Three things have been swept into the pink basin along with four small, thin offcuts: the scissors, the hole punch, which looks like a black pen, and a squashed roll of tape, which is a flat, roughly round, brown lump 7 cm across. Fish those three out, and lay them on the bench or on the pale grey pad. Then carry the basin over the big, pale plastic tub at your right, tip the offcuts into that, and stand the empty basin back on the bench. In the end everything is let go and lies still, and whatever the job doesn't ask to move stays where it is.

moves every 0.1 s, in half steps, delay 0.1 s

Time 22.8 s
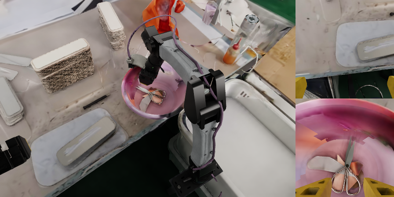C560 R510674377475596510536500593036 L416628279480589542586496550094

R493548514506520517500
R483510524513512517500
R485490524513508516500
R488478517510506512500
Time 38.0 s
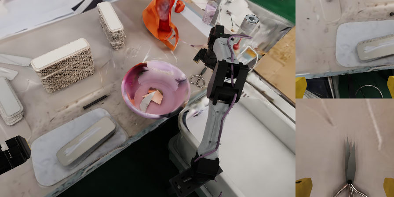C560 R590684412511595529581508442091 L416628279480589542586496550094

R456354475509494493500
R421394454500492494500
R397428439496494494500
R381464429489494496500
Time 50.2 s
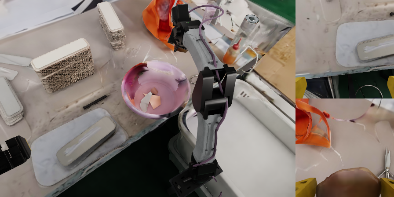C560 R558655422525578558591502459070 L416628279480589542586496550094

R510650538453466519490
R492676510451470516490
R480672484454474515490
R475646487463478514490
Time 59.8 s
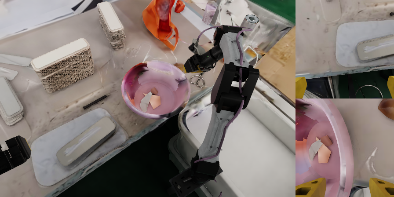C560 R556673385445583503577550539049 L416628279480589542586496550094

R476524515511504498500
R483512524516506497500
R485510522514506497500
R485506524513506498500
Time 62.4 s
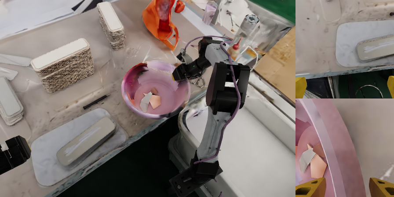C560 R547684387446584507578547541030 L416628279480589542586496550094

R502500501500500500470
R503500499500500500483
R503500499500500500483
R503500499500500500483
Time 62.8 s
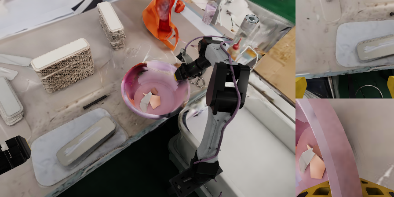C560 R547684387446584507578547540018 L416628279480589542586496550094

R504478501
R504456501
R513428498
R519406494500502500490
R546408472499506502490
R572418448497508503490
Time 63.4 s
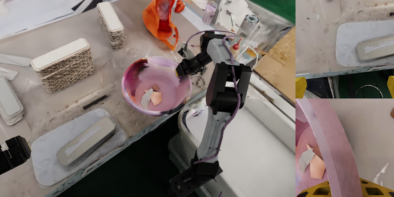C560 R549675389447585509579545541018 L416628279480589542586496550094

R603436427497510503490
R615452418498510499490
R613462411499508496490
R608464409500506489490
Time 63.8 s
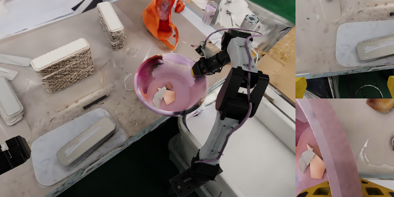C560 R568667379450585515584543534018 L416628279480589542586496550094

R604454414504504482490
R603446416506504477490
R603440416508504467490
R603440416507504462490
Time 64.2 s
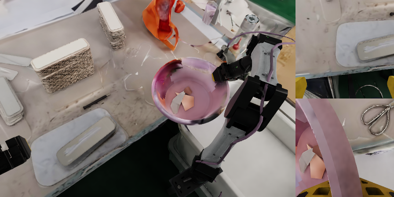C560 R587659368463590523591529531018 L416628279480589542586496550094

R602438420510504455490
R603438423510504448490
R598438429512504445490
R595440437511504440490
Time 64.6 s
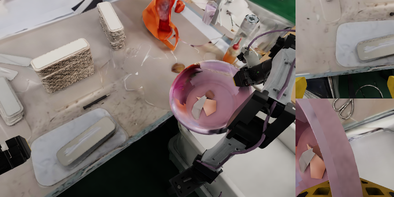C560 R603647357488594532596503527018 L416628279480589542586496550094

R580454450508504448490
R572462467508502456490
R550480484504500472490
R536492496502500484490
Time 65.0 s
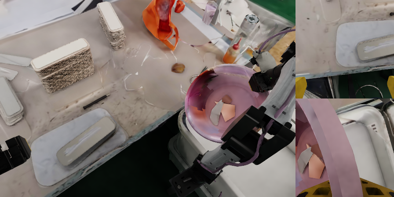C560 R612640350509593537595481525018 L416628279480589542586496550094

R522498499502500490490
R517500500500500494490
R515498499
R515494499502500494490
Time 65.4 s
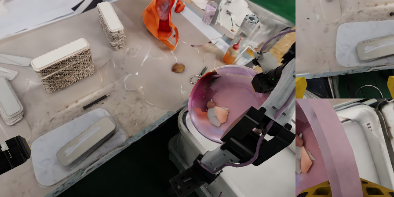C560 R613640350510593536594480526018 L416628279480589542586496550094

R515496501
R515496501
R515496501
R515496501
R513496500
R513496500
R515496501
R520492497504502484490
R528488493507502475490
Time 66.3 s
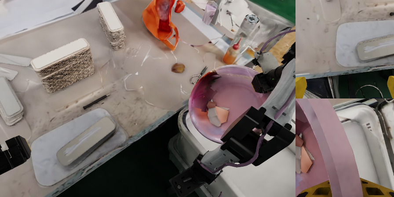C560 R614640350511592537594479526018 L416628279480589542586496550094

R539482487511504459490
R550472486515504448490
R557466491518504439490
R563462497520504435490
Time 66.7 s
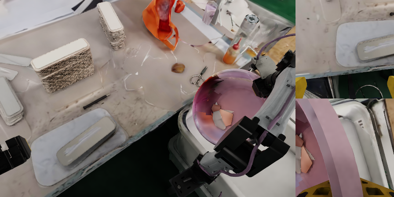C560 R615640345526588540590463524018 L416628279480589542586496550094

R563460502521504431490
R564456504522504429490
R560452509522504427490
R558444515523504425490
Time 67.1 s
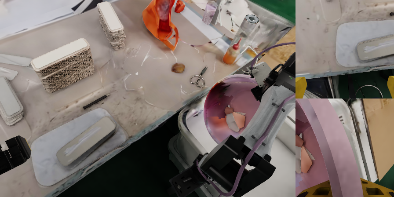C560 R619640342547576545577439521018 L416628279480589542586496550094

R553440519524504423490
R550436520526504424490
R546434519528506423490
R545432516529506421490
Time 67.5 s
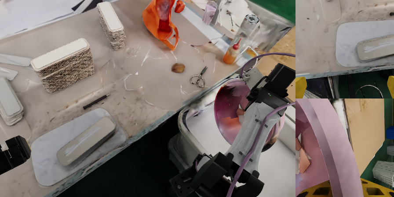C560 R620642342564559550557421520018 L416628279480589542586496550094

R541430515531508422490
R539426514533508422490
R538420514532508429490
R535414510533508433490
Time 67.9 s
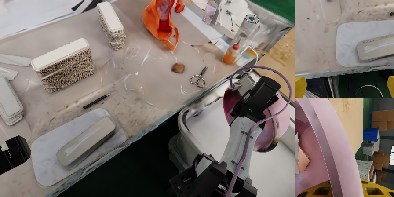C560 R621646343575539554535408518018 L416628279480589542586496550094

R531412507534508436490
R526414505533508438490
R522420504533508438490
R520424503533508440490
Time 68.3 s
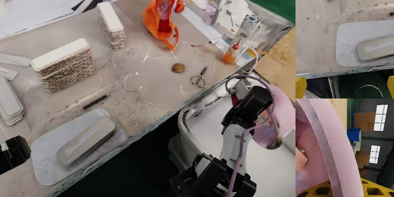C560 R622646344580521557516402513018 L416628279480589542586496550094

R519428501534508442490
R516426497534508442490
R513420494536508443490
R512416491536508443490
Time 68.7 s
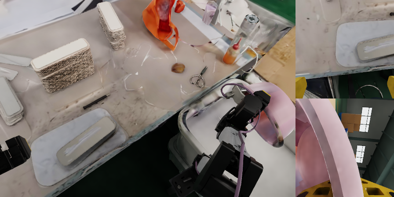C560 R623651346581507558500401510018 L416628279480589542586496550094

R508410490535508451490
R507406488534508459490
R503404486531506467490
R505416485527508474490
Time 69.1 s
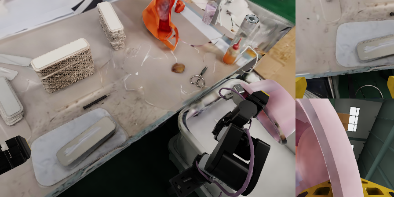C560 R623648346581493558488401504018 L416628279480589542586496550094

R505428487519508490490
R505430487514508503490
R509420488508508524490
R513414494505508540490
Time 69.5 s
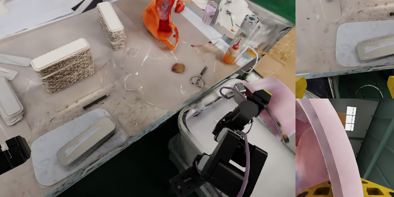C560 R622643345581495558491400503018 L416628279480589542586496550094

R511430498496508558490
R510464497485508571490
R508502495477508581490
R505520491474508584490
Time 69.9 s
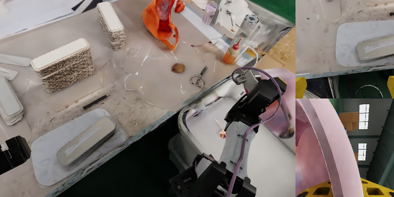C560 R624629346580518557519402505018 L416628279480589542586496550094

R502530490475506585490
R499530491478506584490
R489528496481506580490
R480524501482504579490
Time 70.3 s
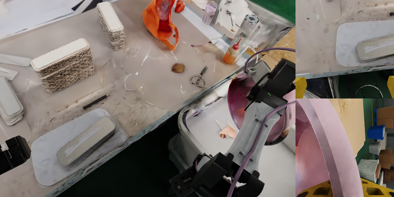C560 R625632345565557550557420517018 L416628279480589542586496550094

R469524508482502579490
R464524510482502579490
R457526512483502575490
R453528513484502573490
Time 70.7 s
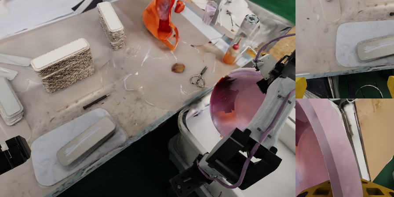C560 R621636348538582543582449524018 L416628279480589542586496550094

R456524510487502559490
R465518509490502550490
R478510503495502532490
R489502502498502518490
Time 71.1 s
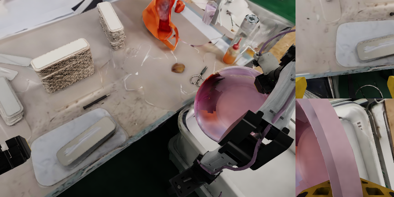C560 R615639349516592537592473527018 L416628279480589542586496550094

R499500502500504511490
R505496504502504505490
R510494508
R512494509
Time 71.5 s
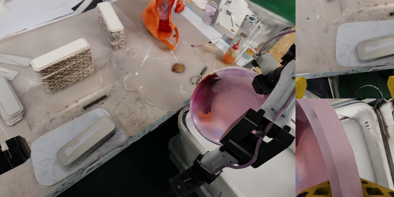C560 R614640349513593536593476527018 L416628279480589542586496550094

R512494509
R512494509
R512494509
R512494509
R510496508
R506500506
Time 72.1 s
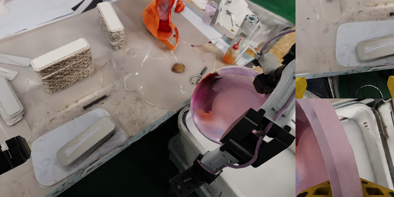C560 R615639349513592537594476526018 L416628279480589542586496550094

R502502505
hold
hold
hold
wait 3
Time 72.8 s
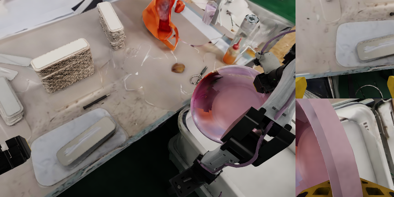C560 R615640349513592537594477525018 L416628279480589542586496550094

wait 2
R486510510497498509490
R470520517495496519490
R442542530489494536490
R414558537484492550490
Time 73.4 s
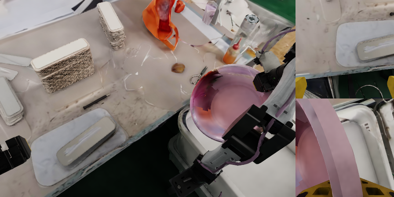C560 R614642352507593536595483526018 L416628279480589542586496550094

R389566547480490561490
R378568549479490565490
R371562549477492562490
R367556549479492558490
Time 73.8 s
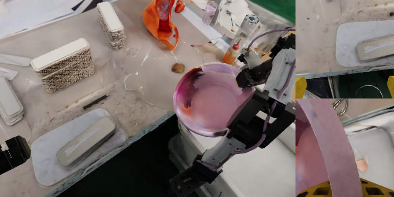C560 R599654363480594527594511533018 L416628279480589542586496550094

R365548549481494553490
R364542551482494549490
R369536550483494541490
R373532551485494535490
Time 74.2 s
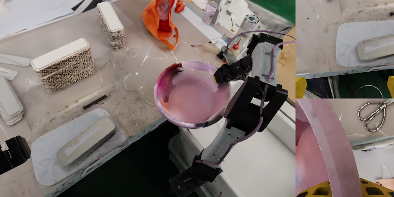C560 R580663372459590517587533536018 L416628279480589542586496550094

R385524547489496530490
R393518542491496524490
R401512538491498518490
R403510539493496514490
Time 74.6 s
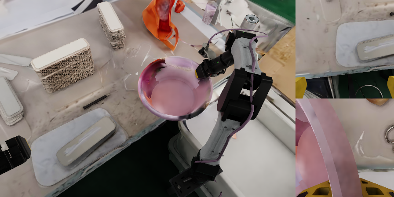C560 R564668381451586512583541539018 L416628279480589542586496550094

R403512537493496512490
R407516534493496512490
R425520524491498512490
R443524515492498510490
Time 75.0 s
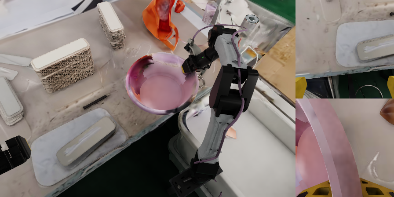C560 R550670389449586510580543542018 L416628279480589542586496550094

R464524506493500508490
R473524499495500509490
R476524496495500509490
R478532490493498508490
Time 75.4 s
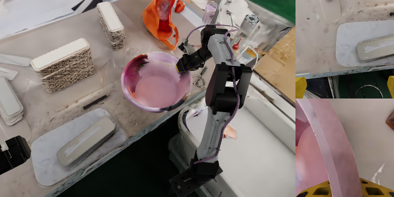C560 R548673392449585512580542542018 L416628279480589542586496550094

R478536484491498507490
R479540482489498507490
R480542480488498509490
R481542482491498507490
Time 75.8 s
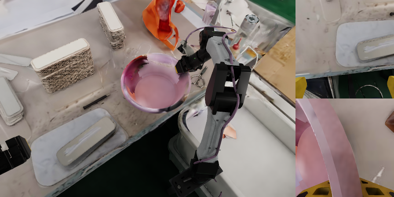C560 R547677392449585511581543541018 L416628279480589542586496550094

R482542481491498507490
R483542483491496507490
R483540483491496507490
R482540481491496507490
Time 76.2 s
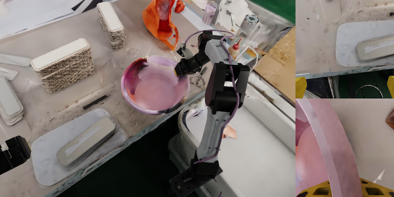C560 R547681392449585511581543541018 L416628279480589542586496550094

R482534479491496507490
R486530480492496505490
R487524483492496504490
R487524483492496504490
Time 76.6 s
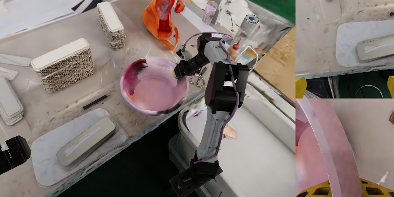C560 R546682391447584511580545540018 L416628279480589542586496550094

R487524483493496502490
R488524481493496502490
R490524481493496502490
R489524483493496502490
R489522483493496502490
R489522483493494502490
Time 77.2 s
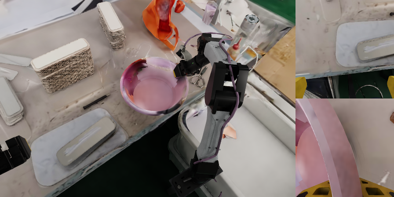C560 R546683391447584510580546540018 L416628279480589542586496550094

R489522483493494502490
R489522483493496502490
R489522483493496502490
R489522483493496502490
R489522483493494502490
R489522483493494502490
R491520484493496502490
R491520484494496500490
R491518484494496500490
R493518485494496500490
R493518485494494500490
R493518485494494500490
R493518485494494500490
R493518485494494500490
R493518485494494500490
R493518485494496500490
R494516487496496499490
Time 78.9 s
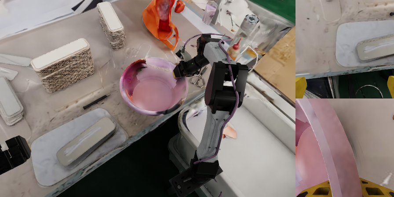C560 R545684391445583509579547539018 L416628279480589542586496550094

R497512490
R500510494
R499510491
R499510491
R499510491
R499510491
R499510491
R499510491
R499510491
R499510491
R501510492
R501508492497498497530
R501508492497498497530
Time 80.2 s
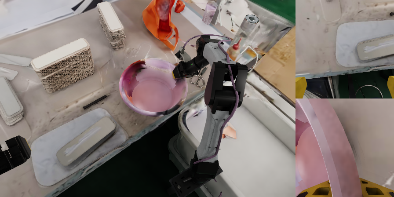C560 R545684390445583509578548540022 L416628279480589542586496550094

R500508494497498497525
R506500500
R512498502
R512496502
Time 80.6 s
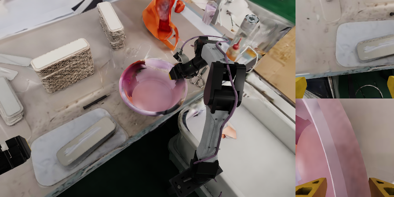C560 R543686389445583507577548541047 L416628279480589542586496550094

R523480500
R532466499
R548438498
R559414500
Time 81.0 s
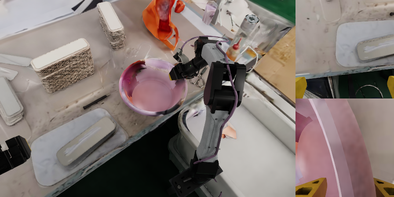C560 R544684388445583505577549542047 L416628279480589542586496550094

R566400499503504497500
R563398491
R549412484
R539428480494502498500
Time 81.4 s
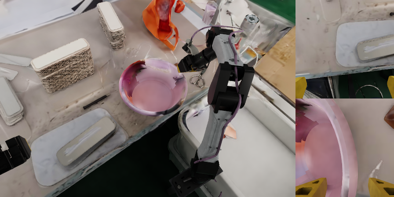C560 R553669391445583510578546543047 L416628279480589542586496550094

R527460480492502499500
R519480482492502499500
R517490487492504497500
R517490494496504499500
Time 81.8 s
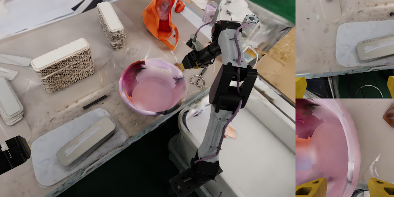C560 R554665388445583506577548543047 L416628279480589542586496550094

R518488498
R516486502
R518486502501506496500
R518484502501506496500
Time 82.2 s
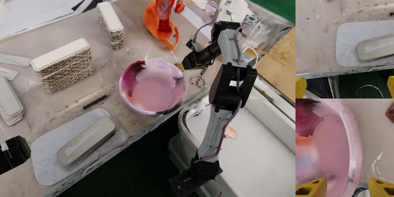C560 R554666388444583505577549542047 L416628279480589542586496550094

R518484502501506496500
R518484502501506496500
R518486502501506496500
R518486502501506496500
R516488502
R515488501
R513488500
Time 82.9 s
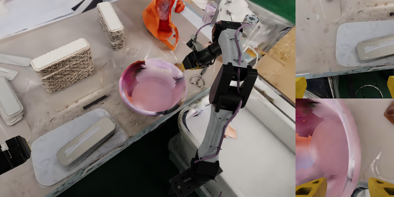C560 R555665388445583506577548542047 L416628279480589542586496550094

R512490502
R508492501
R508492501
R508494501
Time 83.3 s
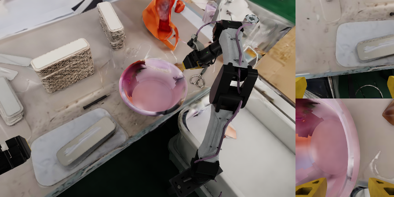C560 R555664388445583507577548542047 L416628279480589542586496550094

R508494501
R508494501
R506496500
R506496500
R506496500
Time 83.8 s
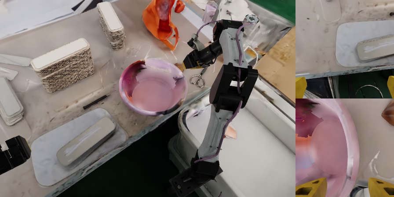C560 R555664388446584507578547542047 L416628279480589542586496550094

R506496500
R506496500
R506496500
R504498499
R503498499
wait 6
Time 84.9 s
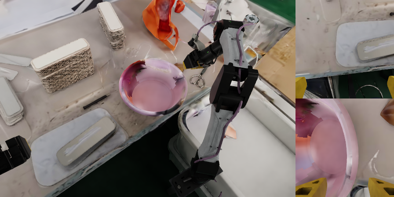C560 R556664388446584507578547541047 L416628279480589542586496550094

hold
hold
hold
hold
